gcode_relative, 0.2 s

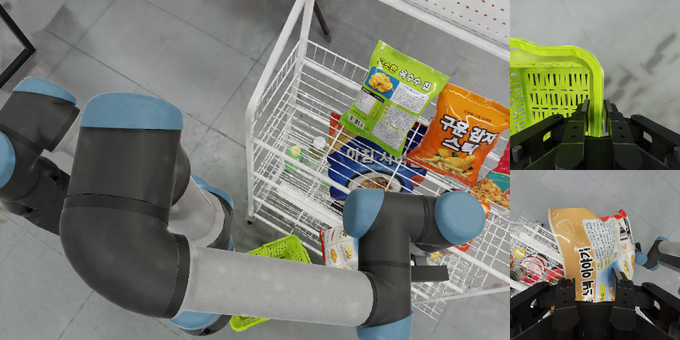R 276 -517 1019, -12 11 -99, -55 82 16, 37. L 155 -173 177, -7 -10 -99, 61 78 -12, 16. Camera 23 -374 1988, 26 16 -95, 53 -85 0

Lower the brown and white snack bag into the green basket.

T1 G91 G1 X-16.9 Y-16.5 Z-67.1 A0.6 B0.8 C-6.7 S0.1
T2 G91 G1 X0.0 Y0.0 Z0.0 A0.0 B0.0 C0.0 S0.0
